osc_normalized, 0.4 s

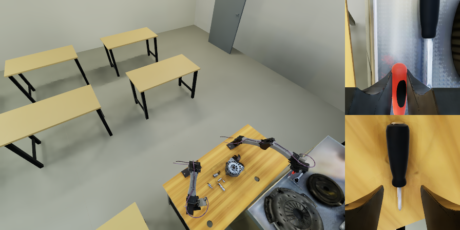R 278 -503 38, 16 30 -94, 90 -43 2, 54. L 547 537 101, 23 62 -75, 94 7 35, 17. Camera 456 -805 1641, -56 33 -76, 50 86 0

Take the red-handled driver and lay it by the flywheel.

[0.006, 0.011, -0.061, -0.004, 0.000, 0.003, -0.25, 0.015, 0.014, -0.067, -0.008, 0.010, 0.003, 1.00]
